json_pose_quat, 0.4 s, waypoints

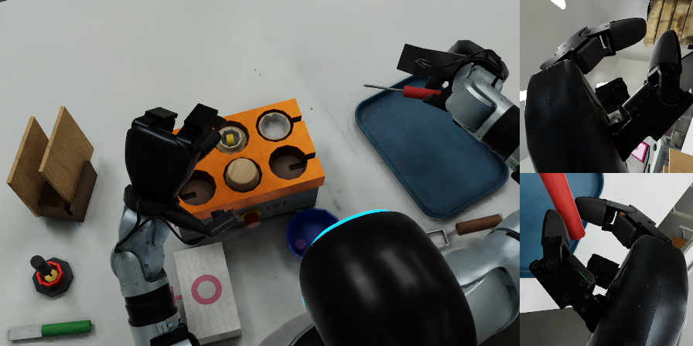R 318 -314 108, 3 27 -96, 77 -62 -15, 16, tips 13 75 130, 13 95 129, -36 41 63. L 326 32 236, 55 -74 -39, -15 37 -92, 14, tips 5 -78 127, 6 -94 128, -41 -45 60. Camera -69 135 950, 40 -17 -90, -39 -92 0
{"right": {"position": [0.318, -0.314, 0.108], "rotation": [0.117, -0.898, -0.417, -0.073], "gripper": 0.016, "thumb": [0.013, 0.075, 0.130], "index": [0.013, 0.095, 0.129], "middle": [-0.036, 0.041, 0.063]}, "left": {"position": [0.326, 0.032, 0.236], "rotation": [0.201, -0.221, 0.804, -0.514], "gripper": 0.014, "thumb": [0.005, -0.078, 0.127], "index": [0.006, -0.094, 0.128], "middle": [-0.041, -0.045, 0.060]}}

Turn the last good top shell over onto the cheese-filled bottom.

{"right": {"position": [0.335, -0.254, 0.132], "rotation": [0.198, -0.814, -0.525, 0.153], "gripper": 0.000, "index": [0.013, 0.095, 0.130]}, "left": {"position": [0.357, -0.034, 0.185], "rotation": [0.058, -0.320, 0.883, -0.339], "gripper": 0.023, "thumb": [0.005, -0.077, 0.128], "index": [0.005, -0.095, 0.128]}}
